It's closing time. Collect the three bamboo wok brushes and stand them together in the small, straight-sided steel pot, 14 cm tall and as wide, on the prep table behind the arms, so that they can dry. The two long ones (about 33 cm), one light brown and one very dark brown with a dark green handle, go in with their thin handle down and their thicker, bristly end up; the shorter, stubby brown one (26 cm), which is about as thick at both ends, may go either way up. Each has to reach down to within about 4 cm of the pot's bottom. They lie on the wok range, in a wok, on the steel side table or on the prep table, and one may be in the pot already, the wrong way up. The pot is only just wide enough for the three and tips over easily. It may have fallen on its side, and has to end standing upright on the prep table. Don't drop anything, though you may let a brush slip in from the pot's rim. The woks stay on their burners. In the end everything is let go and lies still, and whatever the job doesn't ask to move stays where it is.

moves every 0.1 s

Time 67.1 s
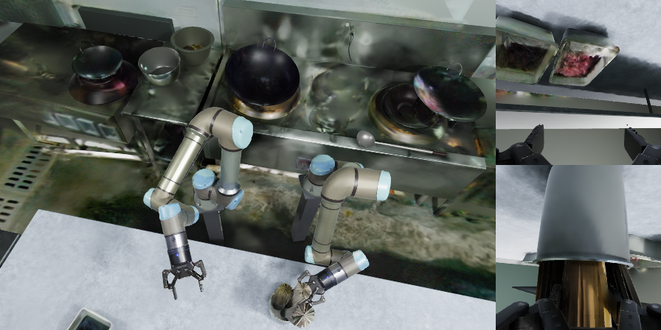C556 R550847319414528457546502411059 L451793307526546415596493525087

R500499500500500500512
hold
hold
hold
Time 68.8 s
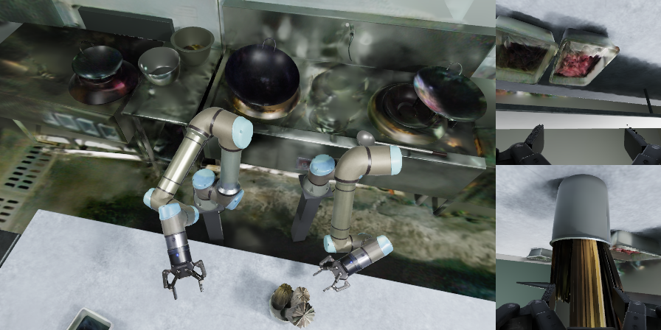C556 R572834330414528457546502411065 L451793307526546415596493525087

hold
hold
hold
hold
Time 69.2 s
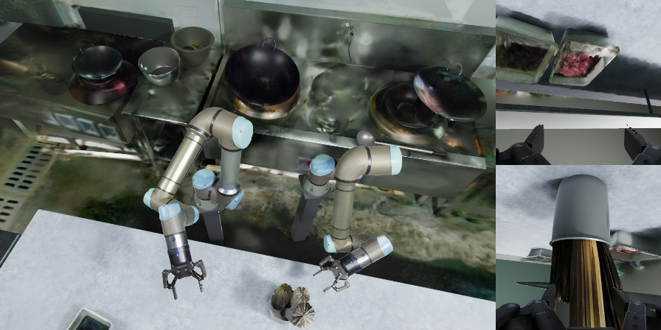C556 R572834330414528457546502411065 L451793307526546415596493525087

hold
hold
hold
hold
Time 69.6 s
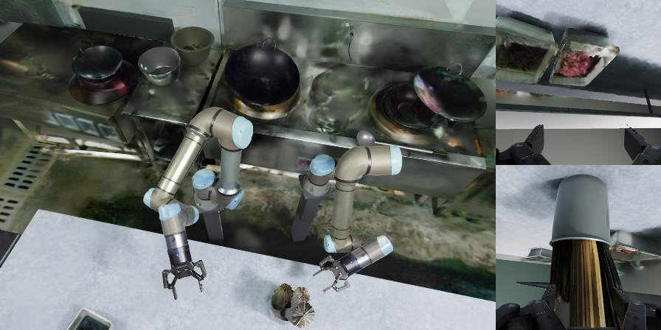C556 R572834330414528457546502411065 L451793307526546415596493525087

done
